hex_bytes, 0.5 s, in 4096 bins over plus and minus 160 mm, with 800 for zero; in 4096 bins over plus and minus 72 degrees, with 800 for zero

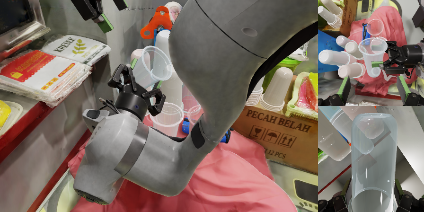R -20 390 554, 25 -12 96, -79 -60 13, 78. L -84 248 548, 51 86 -1, -25 13 -96, 87. Camera 668, 2 68 73, 100 -3 0

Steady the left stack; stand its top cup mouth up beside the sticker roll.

AD184E62D7E68885D51C9800800800800800800000
